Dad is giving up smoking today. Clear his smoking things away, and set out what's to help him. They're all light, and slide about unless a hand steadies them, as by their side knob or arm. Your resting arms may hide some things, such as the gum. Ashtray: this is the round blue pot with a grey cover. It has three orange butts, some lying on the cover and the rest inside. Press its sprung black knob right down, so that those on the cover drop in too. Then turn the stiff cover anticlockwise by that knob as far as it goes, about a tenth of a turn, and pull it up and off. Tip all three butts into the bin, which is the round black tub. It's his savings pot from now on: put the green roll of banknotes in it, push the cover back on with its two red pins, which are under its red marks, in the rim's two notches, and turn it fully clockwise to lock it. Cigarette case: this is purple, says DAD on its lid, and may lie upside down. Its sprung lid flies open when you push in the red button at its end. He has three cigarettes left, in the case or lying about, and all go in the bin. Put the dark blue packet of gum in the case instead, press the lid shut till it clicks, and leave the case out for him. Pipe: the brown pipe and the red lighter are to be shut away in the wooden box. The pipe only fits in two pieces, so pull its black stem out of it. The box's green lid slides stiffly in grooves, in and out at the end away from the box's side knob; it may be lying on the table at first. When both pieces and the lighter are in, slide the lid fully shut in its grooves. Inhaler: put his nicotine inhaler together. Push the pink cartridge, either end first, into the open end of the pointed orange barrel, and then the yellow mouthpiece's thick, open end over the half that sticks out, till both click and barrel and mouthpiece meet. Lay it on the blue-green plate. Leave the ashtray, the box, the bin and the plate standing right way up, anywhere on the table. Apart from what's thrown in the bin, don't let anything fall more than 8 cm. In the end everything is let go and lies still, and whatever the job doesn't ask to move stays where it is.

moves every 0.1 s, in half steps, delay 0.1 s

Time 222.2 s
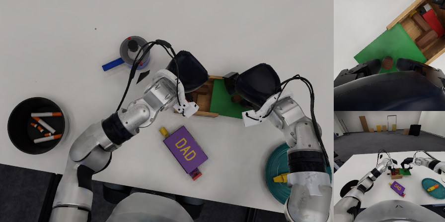C584 R543663278482597484433500575022e559619221 L510664282493599485585514551013e460638245

R505498503501510506500 L517510494501504504490
R505498503501510506500 L516510497
R503496504501508506500 L512508498
R501496504501504506500 L505506497
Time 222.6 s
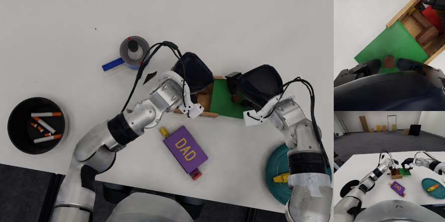C584 R544664278480597485437499578022e559619221 L513665282492599485585514550013e462638245

R500494502 L502504498
R498492502 L500504498
R496492503 L500504498
R496492503 L502504498
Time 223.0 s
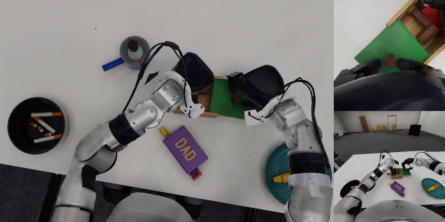C584 R545664278479597485438498579022e560619220 L513665282492599485585514550013e463638245

R498494502
hold
hold
hold
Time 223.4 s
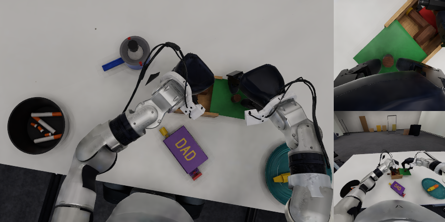C584 R544664278477596486438497579022e560619220 L513666281491599486586515550013e463638245

hold
R500500500500500500513 L502508500503512505490
R500500500500500500513 L506518499507522513490
R500500500500500500512 L508526498507526513490
R500500500500500500509 L506532499504522511490
R500500500500500500507 L502530500504512507490
